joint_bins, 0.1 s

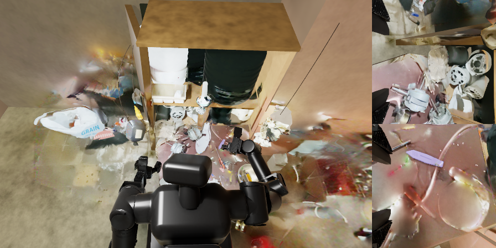R joints -21 -36 21 -86 -93 52 -60, 474 -315 87, 34 -11 -93, -30 -95 1, 72. L joints 32 11 3 -139 7 46 -5, 376 228 181, 80 -11 -58, -15 -99 -2, 82. Camera -154 16 1389, 55 -1 -83, -3 -100 0

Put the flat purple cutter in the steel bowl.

116 145 133 153 142 111 130 223 128 128 128 128 128 128 128 255
